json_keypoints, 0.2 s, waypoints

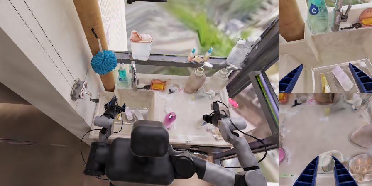R 335 -467 192, 53 1 -85, 3 -100 0, 29. L 438 205 103, 81 -15 -57, -16 -99 3, 102. Camera -90 11 1187, 51 2 -86, 6 -100 2
{"right": {"points": [271.5, -468.9, 293.5, 334.2, -442.8, 191.6, 335.5, -491.4, 191.6]}, "left": {"points": [341.6, 223.0, 171.5, 428.3, 144.6, 104.7, 448.4, 265.1, 101.2]}}

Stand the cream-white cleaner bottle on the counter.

{"right": {"points": [306.7, -466.4, 297.9, 362.5, -429.7, 197.1, 372.4, -459.1, 196.6]}}
